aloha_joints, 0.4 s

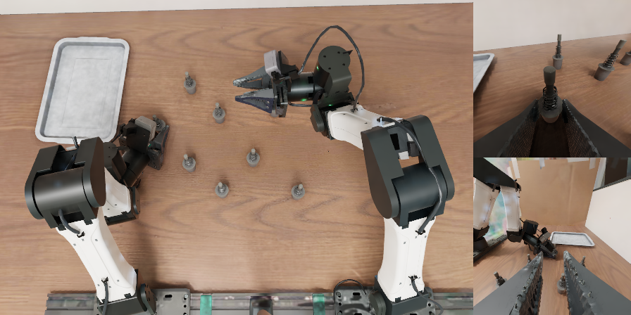R joints 16 125 70 56 -77 1, 411 35 189, -5 100 0, 100 5 1, 32. L joints 11 125 27 77 35 12, 405 237 25, 87 -40 -30, -43 -90 -1, 26. Camera 24 24 895, 33 3 -94, -1 -100 -3
[0.199, 2.182, 0.469, 1.347, 0.605, 0.216, 0.27, 0.285, 2.181, 1.229, 0.978, -1.344, 0.018, 0.33]

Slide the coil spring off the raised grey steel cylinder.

[0.211, 1.890, 0.472, 1.029, 0.645, 0.235, 0.16, 0.285, 2.181, 1.229, 0.978, -1.344, 0.018, 0.32]
